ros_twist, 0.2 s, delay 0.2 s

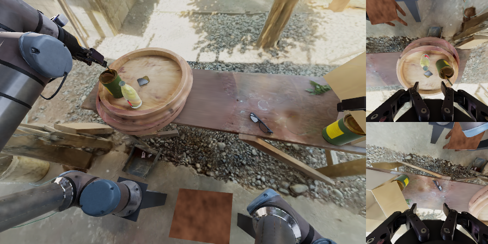R 394 -376 382, 46 5 -89, -15 99 -2, 77. L 451 478 410, 42 0 -91, 5 100 2, 65. Camera 78 0 764, 43 20 -88, 23 -97 -11

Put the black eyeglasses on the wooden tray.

right_twist: {linear: {x: 0.070, y: 0.071, z: -0.165}, angular: {x: 0.00, y: 0.09, z: 0.36}}
right_gripper: {position: 0.078}
left_twist: {linear: {x: 0.214, y: 0.165, z: -0.057}, angular: {x: 0.01, y: 0.17, z: -0.18}}
left_gripper: {position: 0.066}
